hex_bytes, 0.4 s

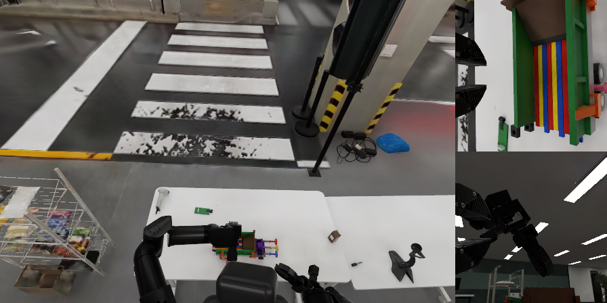R 290 1184 366, -80 -39 45, -37 92 14, 25. L 71 1202 582, 4 83 56, -100 1 5, 26. Camera 1398, 2 72 69, 100 -3 0

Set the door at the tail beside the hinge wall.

800800800800800800C0C7759DC93D8147A9818BE2
